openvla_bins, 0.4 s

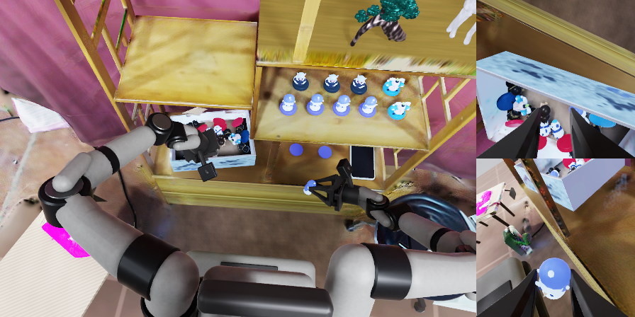R 228 84 1095, -87 -17 47, 47 -56 68, 29. L -83 -9 1099, 29 33 90, -91 39 14, 26. Camera 1135, 1 -41 -91

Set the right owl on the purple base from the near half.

133 111 149 140 169 154 68 110 98 149 109 86 100 72
